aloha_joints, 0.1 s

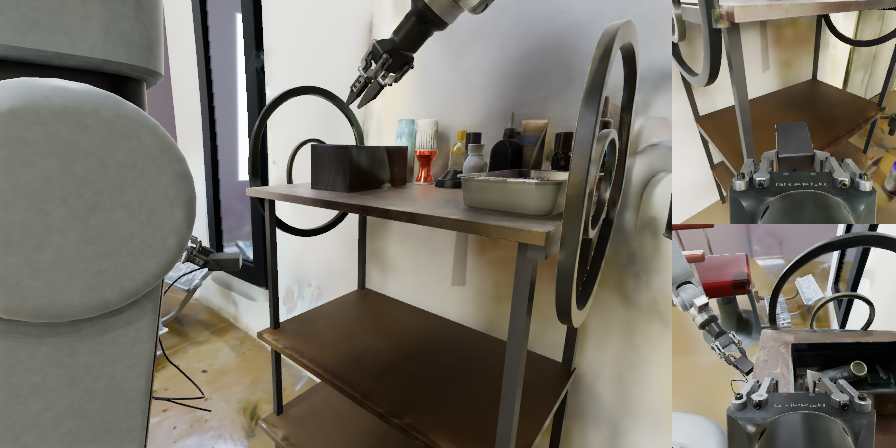R joints -140 -63 87 92 78 -7 -38, 442 104 168, -11 76 -64, 99 14 -1, 33. L joints 110 -23 0 -88 -41 -40 4, 252 320 -152, 72 -52 -45, -59 -81 1, 44. Camera -17 -376 83, 64 74 -21, 76 -65 0
[1.917, -0.402, -0.008, -1.535, -0.719, -0.705, 0.070, 0.43, -2.452, -1.098, 1.515, 1.604, 1.364, -0.115, -0.660, 0.32]

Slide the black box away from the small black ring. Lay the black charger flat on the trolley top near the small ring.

[1.975, -0.279, -0.032, -1.517, -0.810, -0.801, 0.156, 0.09, -2.406, -1.057, 1.521, 1.619, 1.373, -0.128, -0.699, 0.33]
